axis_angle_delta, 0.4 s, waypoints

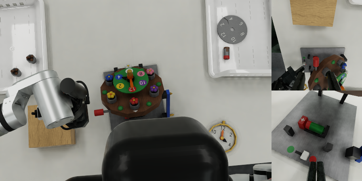R 182 -45 34, 67 26 -70, 46 -88 12, 0. L 263 163 243, 0 -11 -99, 100 9 0, 38. Camera 134 10 1181, 18 -1 -98, -7 -100 0

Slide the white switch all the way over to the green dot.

right position: 0.4 2.2 -0.6; rotation: 0.32 -0.85 -0.41 0.3
left position: 0.0 0.0 0.0; rotation: 0.72 -0.66 0.22 0.1; gripper: 3.9
